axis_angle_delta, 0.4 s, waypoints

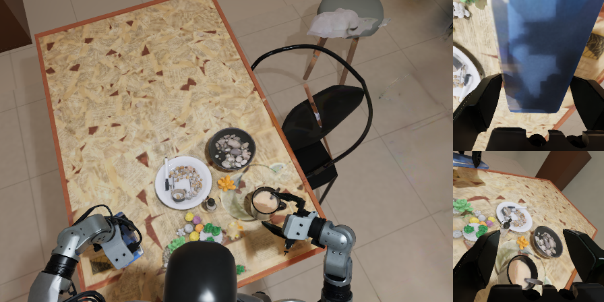R 247 -135 248, 48 83 -29, 82 -31 48, 68. L 211 258 123, 10 -4 -99, -55 83 -9, 69. Camera -2 -27 1080, 44 0 -90, -1 -100 0

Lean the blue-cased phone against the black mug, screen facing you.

right position: -2.0 7.0 0.0; rotation: -0.51 -0.38 0.77 33.3; gripper: 5.9
left position: 1.9 -9.0 5.0; rotation: -0.90 0.03 -0.43 24.2; gripper: 5.6
